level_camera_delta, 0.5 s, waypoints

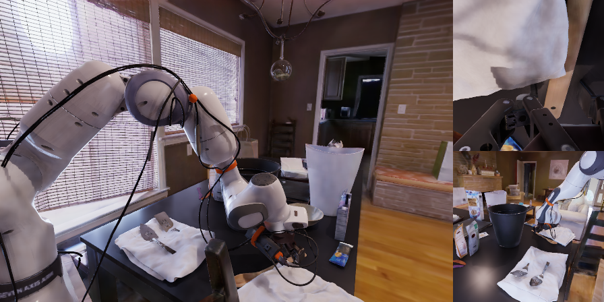R 228 511 666, 36 91 22, -50 -1 86, 48. Camera 524, 0 20 98, 100 -1 0

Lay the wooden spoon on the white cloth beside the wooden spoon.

R503499501500500499499
